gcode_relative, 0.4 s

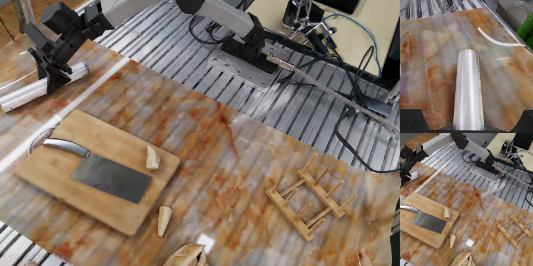R 502 -418 16, 79 -24 -57, -29 -96 0, 39. Camera 935 235 800, -56 -21 -80, -50 85 13

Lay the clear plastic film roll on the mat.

G91 G1 X-0.8 Y-0.5 Z1.1 A-0.1 B-0.1 C0.0 S57.7
